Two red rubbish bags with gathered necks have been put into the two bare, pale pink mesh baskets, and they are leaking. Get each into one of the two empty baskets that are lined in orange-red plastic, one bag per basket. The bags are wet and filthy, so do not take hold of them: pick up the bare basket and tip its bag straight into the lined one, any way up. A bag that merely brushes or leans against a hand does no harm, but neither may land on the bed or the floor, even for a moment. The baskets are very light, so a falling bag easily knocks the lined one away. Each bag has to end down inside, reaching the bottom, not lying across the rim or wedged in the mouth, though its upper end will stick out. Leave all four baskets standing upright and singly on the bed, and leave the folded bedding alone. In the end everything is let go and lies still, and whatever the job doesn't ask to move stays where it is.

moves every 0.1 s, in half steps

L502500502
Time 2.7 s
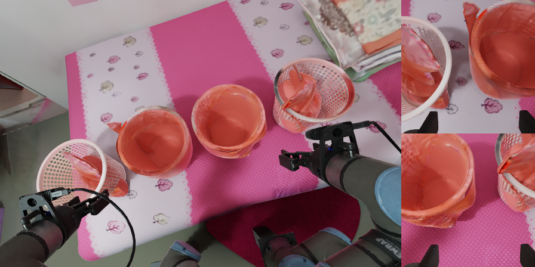C570 R554645288490588546598502518088 L402642257490587548598500521087

L505502509501498496500
L512502518499496490500
L518504529498492484500
L529506540499490478500
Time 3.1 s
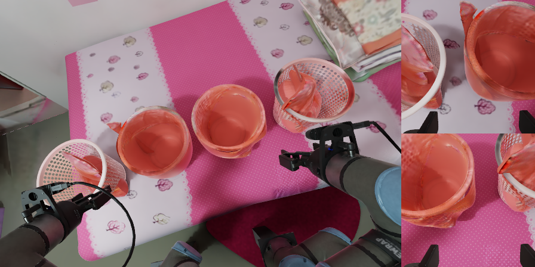C570 R554645288490588546598502518088 L405643261494588547597493524087

L536510549497488475500
L543512556496486471500
L552514562492486469500
L562518565489482464500
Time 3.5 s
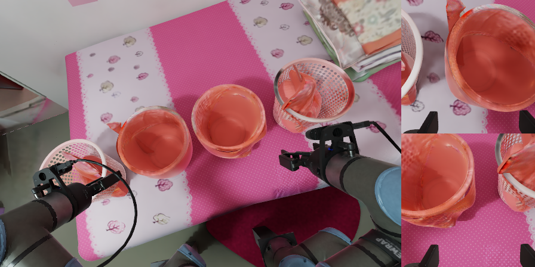C570 R554645288490588546598502518088 L413645271507589544591477533087

L571522570485482464500
L579526571483480463500
L589530573479478465500
L599534570476476466500
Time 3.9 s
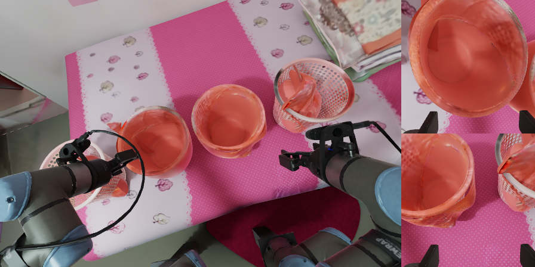C570 R554645288490588546598502518088 L428650284522591535579462548087

L608540567472476468500
L613544562470478472500
L619546559465478473500
L624548551465478477500
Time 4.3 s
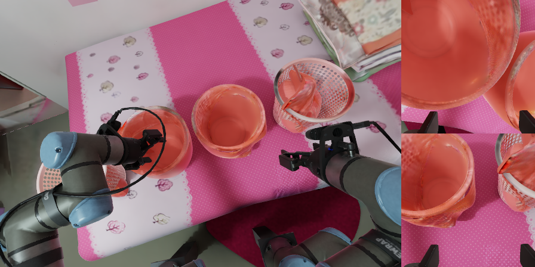C570 R554645288490588546598502518088 L448658295535591521563461567087

L625550543462478481500
L625550533464478485500
L622550527463480487500
L616550520467482489500
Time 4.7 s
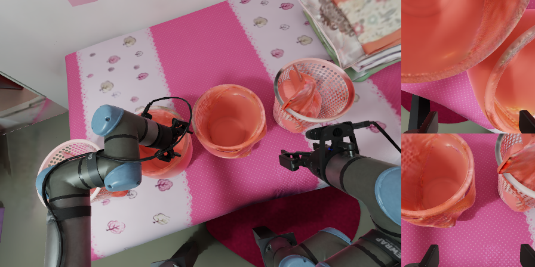C570 R554645288490588546598502518088 L471668301542591505550472582087

L609548515469484494500
L598542507472486496500
L585536501474488498500
L569530499480490499500
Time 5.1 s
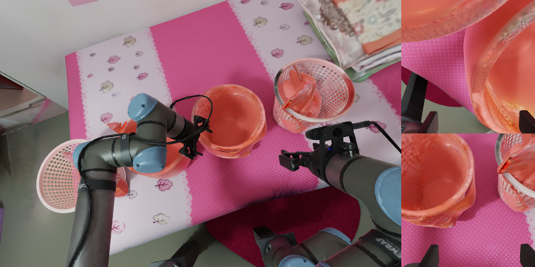C570 R554645288490588546598502518088 L488675302544590493542487590087

L553524499486492500500
L532514500492496501500
L514506502
hold
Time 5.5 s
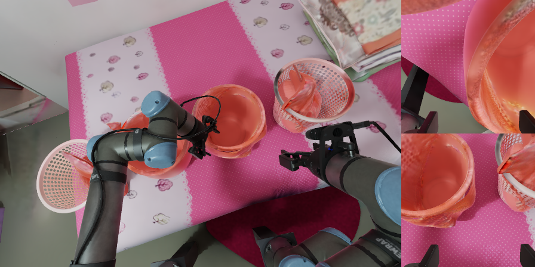C570 R554645288490588546598502518088 L494678302544589489539492592087

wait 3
R499498504
R500490514498498498500
R499478534495494495500
R501466555493490495500
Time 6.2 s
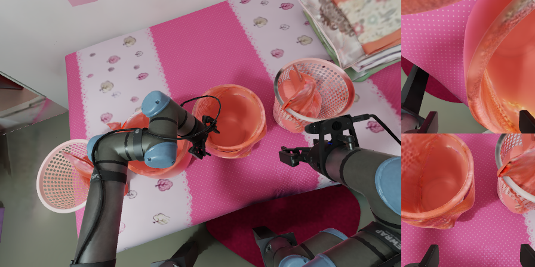C570 R554643292490589545598500521088 L494678302544589489539492592087

R502462575489488494500
R507462594489488494500
R515468613487486494500
R527476631484482496500
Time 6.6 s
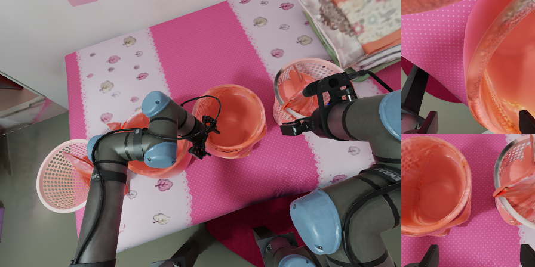C570 R556637309490592537596499529088 L494678302544589489539492592087

R540488649484480498500
R557502661484480500500
R576522668486480502500
R594540666487480504500
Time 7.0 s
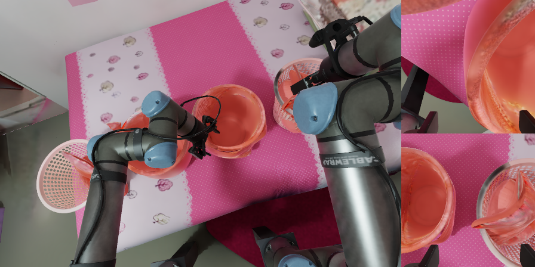C570 R567638338486596526591502541088 L494678302544589489539492592087

R613560663489480507500
R627574650491482509500
R639588638493484509500
R643598618494484511500
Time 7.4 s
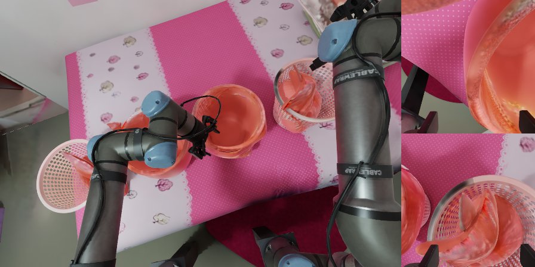C570 R590651365478596519586510551088 L494678302544589489539492592087

R644602598496486512500
R637600577498488512500
R621594557499490510500
R602582540499492508500
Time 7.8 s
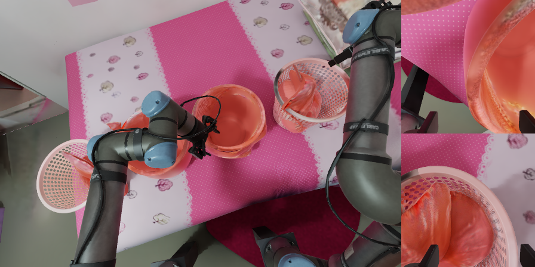C570 R614669379470594515581516557088 L494678302544589489539492592087

R577564525501494506500
R548540515
R521518507
R505504505
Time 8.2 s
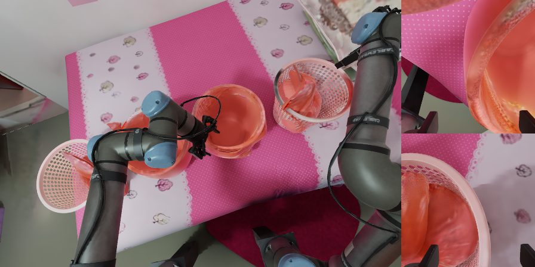C570 R622675381468594515579517558088 L494678302544589489539492592087

hold
hold
hold
R502514500500500502483 L500510500500498500486
R502524500500498502483 L498518502500498500486
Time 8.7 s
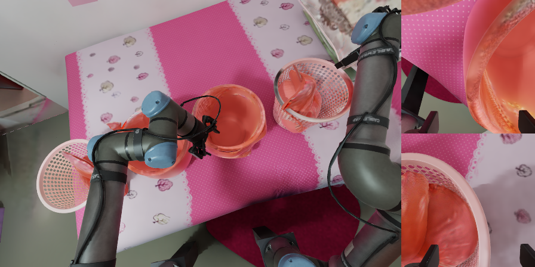C570 R623676381468593515579518558080 L494679303544589490539491592080

R502532500500498500483 L498524500500500500487
R502530500 L498522500
R500526500 L496522499
R498516502 L496520499500498502500
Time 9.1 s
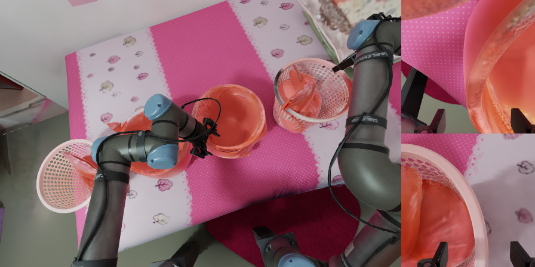C570 R623682382468593515579518559071 L493682303544589490539491592073

R500514500 L496518501
R500514500 L498516500
R500512500502500500500 L500514500
R500508500 L500512498
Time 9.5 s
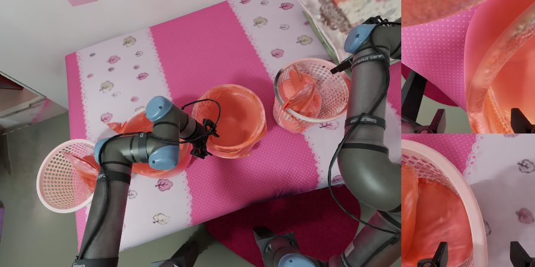C570 R623685382468593515579518559071 L493685303543590490538492592073

R498506500502500500468 L500512500498500500471
R498506498502500500468 L500512498498500500471
R498506498500500500468 L500512500500500500473
R498504498500500500485 L500510498500500500489
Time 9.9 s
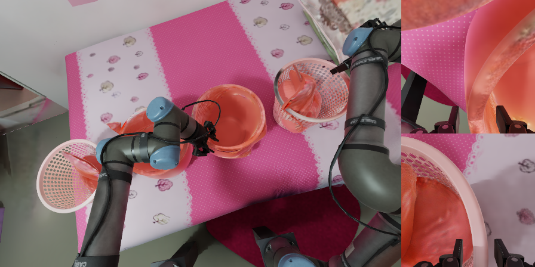C570 R623687381467593515579518559038 L493687303543590490538492592044

R500504498 L500510500
R498508500 L500508498
R498506500 L500510498
R498502500 L500508498
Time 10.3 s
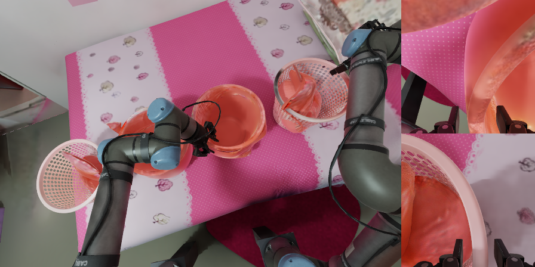C570 R623689381467593515579518559038 L493688303543590490538492592044

R498502498 L500508500
R498500498 L500508500
R498502500 L500508498
R498502500 L500508498
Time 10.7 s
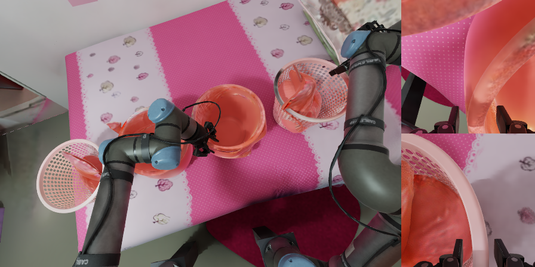C570 R623690381467593515579518559038 L493689303543590490538492592044

L500508498
R496502497 L500506500
R498500500 L500506498
R498502500 L500508498
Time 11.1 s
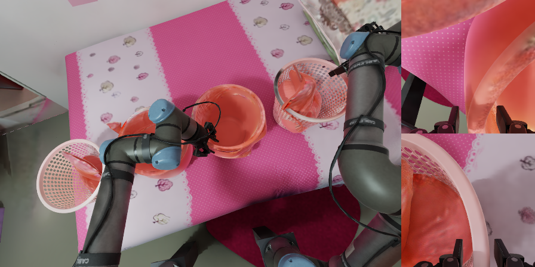C570 R623690381467593515579518559038 L493690303543590490538492592044

R498502500 L500508498
R498500500500500500462 L500504500500500500480
R498498500500500500462 L500502500500500500480
R498494500502500500463 L500500498500500500482
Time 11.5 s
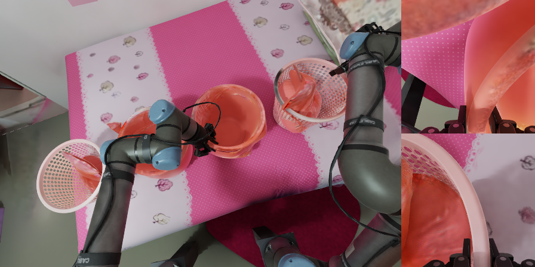C570 R622691381467593515579518559020 L493691303543590490538492592026

R498498500502500500480
R498498500500500500481
R500498500500500500481
R500498500500500500481
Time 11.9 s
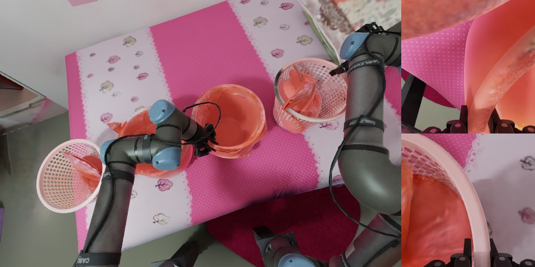C570 R622691381467593516579518559019 L493691303543590490538492592024

hold
hold
R491484505
R487472508503500496490
R476452517503498494490
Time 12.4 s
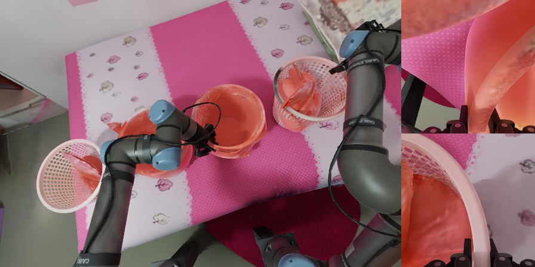C570 R621688382468593516579517559019 L493691303543590490538492592024

R471446520503496492490
R462426525505494491490
R458426527506494489490
R452418528508494489490
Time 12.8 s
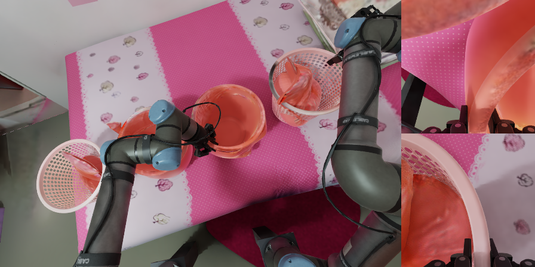C570 R614676386473595518577510563019 L493691303543590490538492592024

R452410528510494489490
R450414524510494487490
R451412522510494485490
R466442512505498491490
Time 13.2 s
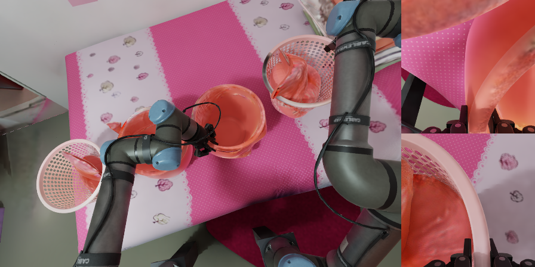C570 R606661391480595522575501566019 L493691303543590490538492592024

R485470506
R500496500
hold
hold
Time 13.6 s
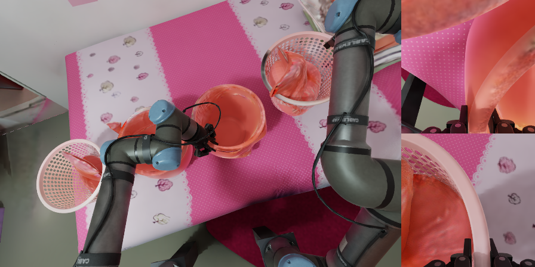C570 R605659391481595523576500566019 L493691303543590490538492592024

hold
R490486503503498496490
R479470505505498493490
R464446509510496489490
R456428510512496487490
R442412510517494482490
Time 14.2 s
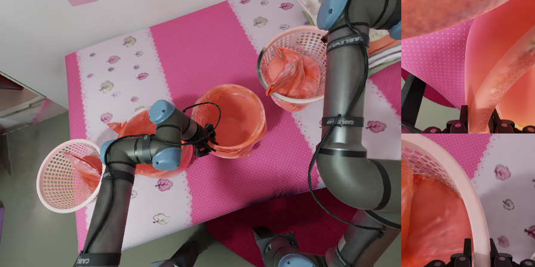C570 R598651393487595527574491567019 L493691303543590490538492592024

R432402507521492479490
R425396502526492475490
R424400498526492473490
R422404493528492472490
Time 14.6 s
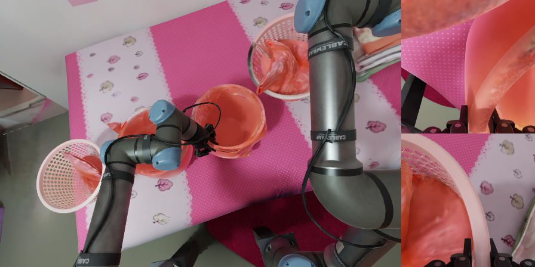C570 R585633393500591541567470568019 L493691303543590490538492592024

R421406489528492472490
R420414481530492472490
R420420477532492472490
R423430473534492474490
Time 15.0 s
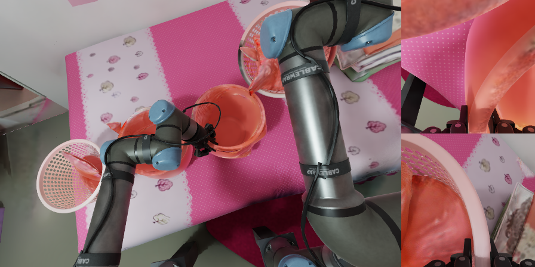C570 R571619391513581558556446563019 L493691303543590490538492592025

R425434472534492474490
R445454476527494481490
R462468481518494486490
R476480487513496492490
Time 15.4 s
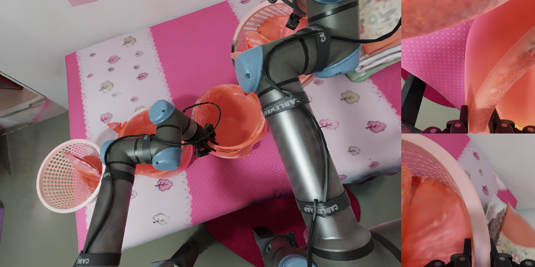C570 R561611387519569570547431556019 L493691303543590490538492592025

R474480486513496492490
R474480486513496492490
R478480487511496493490
R478482485511496493490
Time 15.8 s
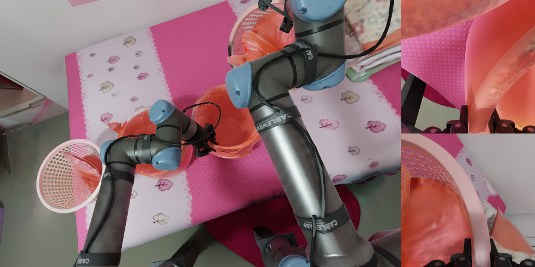C570 R556608385520563575542425552019 L493691303543590490538492592025

R478484485513496494490
R474484484515496492490
R474482484515496492490
R474482482515496494490
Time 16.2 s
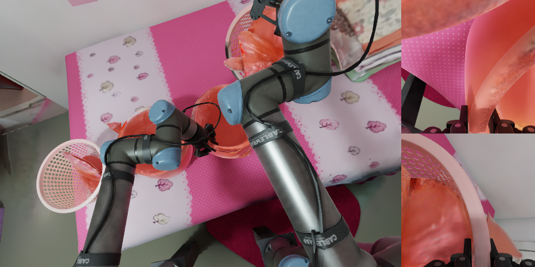C570 R552606383521555581537419546019 L493691303543590490538492592025

R480486485511496495490
R480488485511496495490
R478488485513496494490
R472488482515494494490
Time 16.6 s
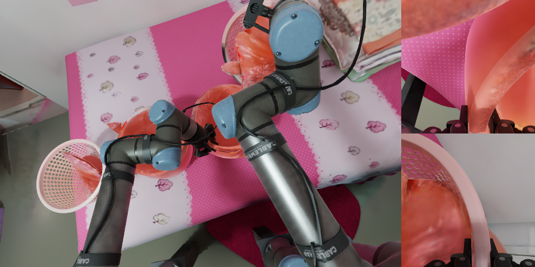C570 R547605380520549585533415541019 L493691303543590490538492592025

R472488482515494494490
R472486482515494494490
R482490487511496495490
R482492487510496497490
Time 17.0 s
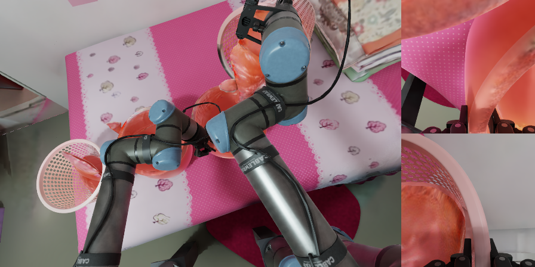C570 R543603378518541589529411535019 L493691303543590490538492592025

R480494485512494498490
R472492480517492496490
R474492480517492496490
R474492482514492498490
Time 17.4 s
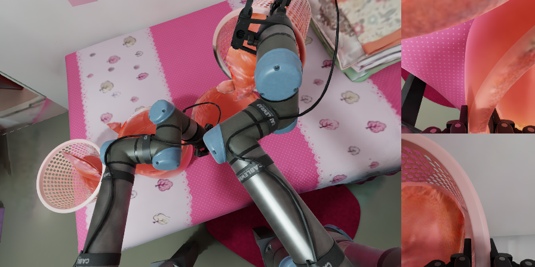C570 R538602375515533593526408528019 L493691303543590490538492592025

R474494482514492498490
R472496482514490500490
R470498482516490500490
R470498482516488500490
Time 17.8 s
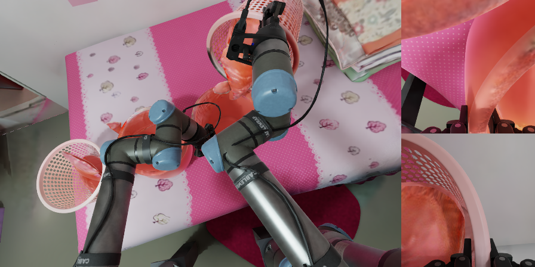C570 R533602372509524597524405521019 L493691303543590490538492592025

R476498485514490500490
R476500485512488502490
R474502484512486504490
R470504484514484504490
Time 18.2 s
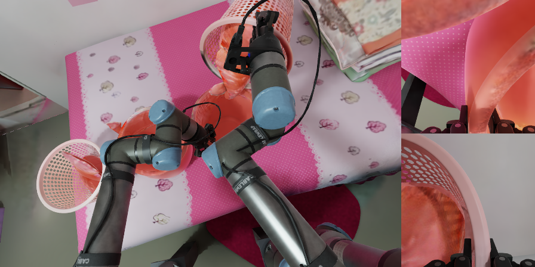C570 R528603370501516599524404516019 L493691303543590490538492592025

R472504484514484504490
R472506486513484506490
R469512488513482506490
R471512488513480506490
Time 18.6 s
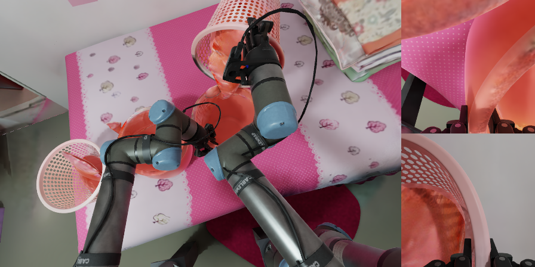C570 R523604368491509599526404511019 L493691303543590490538492592025

R481510491510486503490
R490508485516494500490
R495508477525500495490
R496510473527500494490
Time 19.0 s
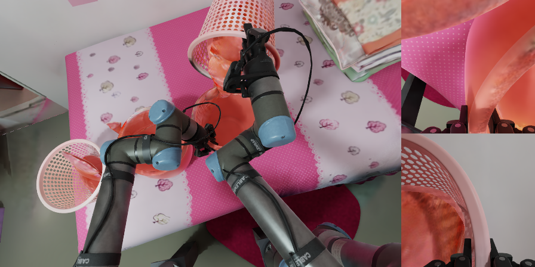C570 R520605364485496599525403500019 L493691303543590490538492592025

R494508473521500495490
R494508471517500496490
R492506467515500496490
R492506467515500496490
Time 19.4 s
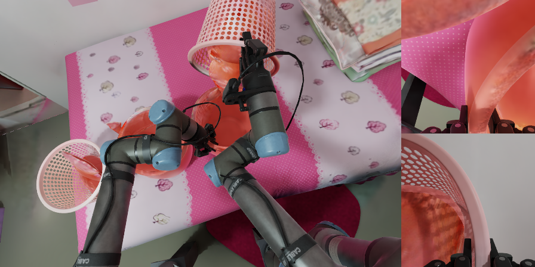C570 R519607359485485598522403489019 L493691303543590490538492592025

R492504467515500496490
R494504473512500498490
R495506475512500498490
R494506473512500498490
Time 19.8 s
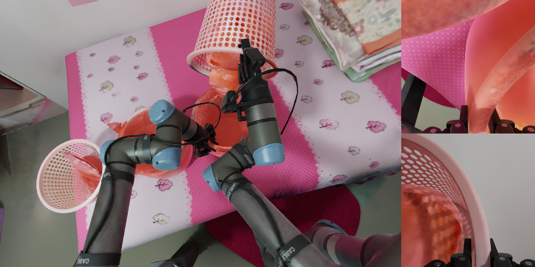C570 R518607354484477596521404481019 L493691303543590490538492592025

R494508469515500496490
R492508467512500498490
R492508467512500498490
R492508467512500498490
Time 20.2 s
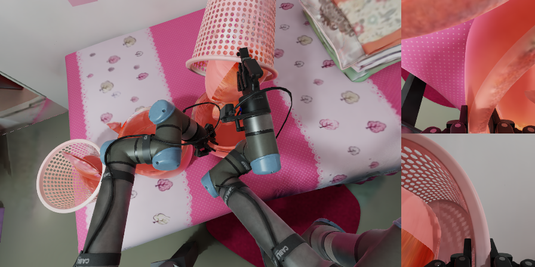C570 R517608349484471594519405474019 L493691303543590490538492592025

R495506477510500497490
R495508479510500497490
R495510475510500497490
R492514469513500496490
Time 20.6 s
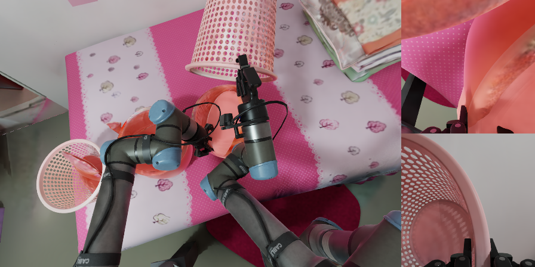C570 R516609345483464592518407467019 L493691303543590490538492592025

R492514469513500496490
R492514471513500496490
R494512469512500498490
R495510477508500497490
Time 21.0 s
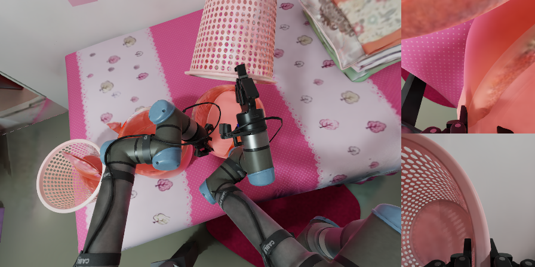C570 R514612339482456588516410459019 L493691303543590490538492592025

R511496495501500496490
R527482512491500495490
R551464523483500492490
R561454526481498489490
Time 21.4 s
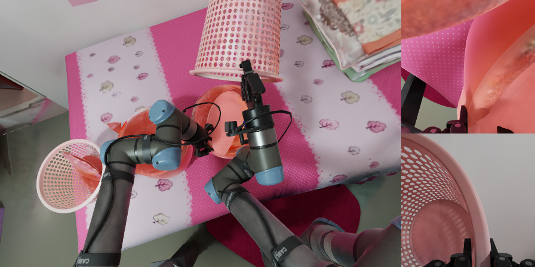C570 R520609341480463591512407465019 L493691303543590490538492592025

R580440535473498488490
R590430538469500488490
R599424542463502491490
R597426542463502491490
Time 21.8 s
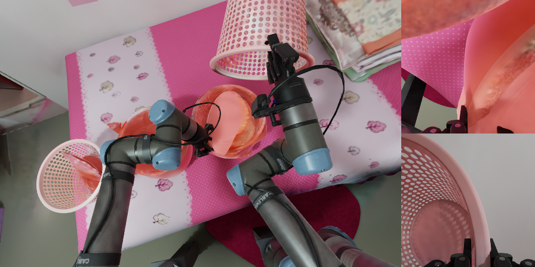C570 R535597349478484596504401485019 L493691303543590490538492592025

R597426542460502497490
R597426542460502497490
R597426542458504500490
R595426541458506500490
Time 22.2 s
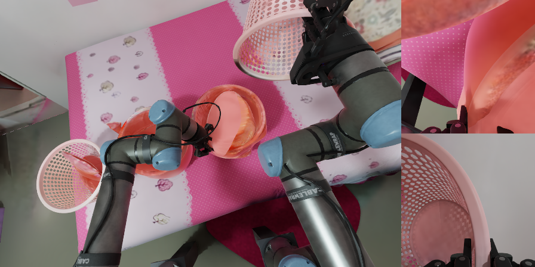C570 R553584357480511597502401512019 L493691303543590490538492592025

R561452524474504500490
R525480509490502501490
hold
hold
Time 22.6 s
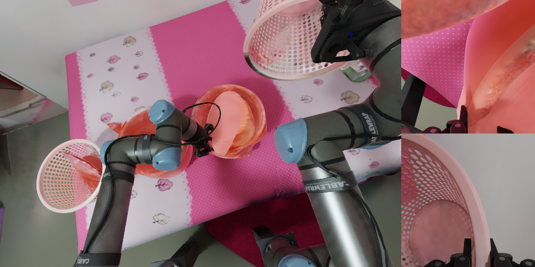C570 R558580359481519596503402520019 L493691303543590490538492592025

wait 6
R501504506498500500490
R507518521492502503490
R516538543483502506490
R528560564473506508490
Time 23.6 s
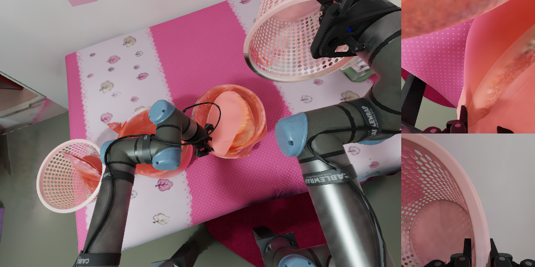C570 R560584364482525595506404526019 L493691303543590490538492592025

R538580580464508511490
R550602590456510514490
R564620592451512520490
R577638589446516523490
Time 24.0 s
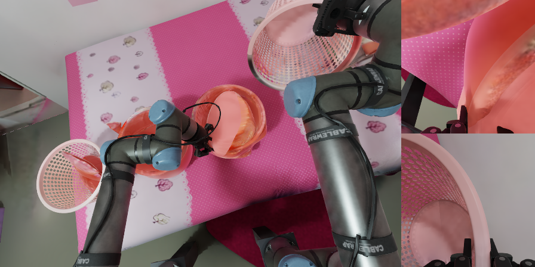C570 R568600377484545588515413547019 L493691303543590490538492592025

R590650583442522524490
R599662570440524528490
R608668555439528530490
R612672537439530534490
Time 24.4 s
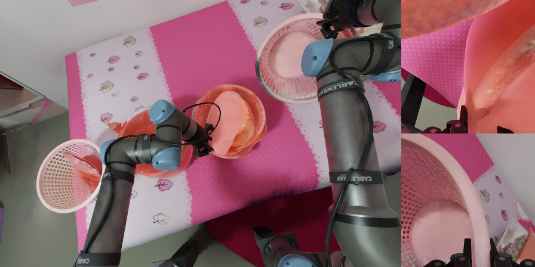C570 R587633391485575565540445573019 L493691303543590490538492592025

R614668522439534532490
R611660503441534532490
R604650490445534531490
R596636479449534531490
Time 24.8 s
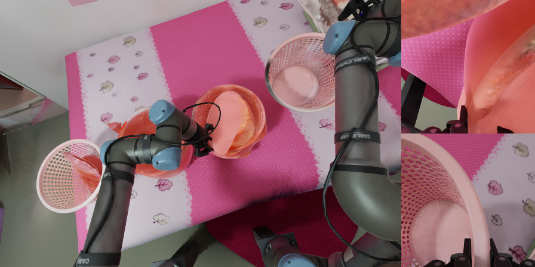C570 R605658392480589541561479576019 L493691303543590490538492592025

R586622473454532528490
R573602470460530525490
R558584472467524520490
R541560477476518515490
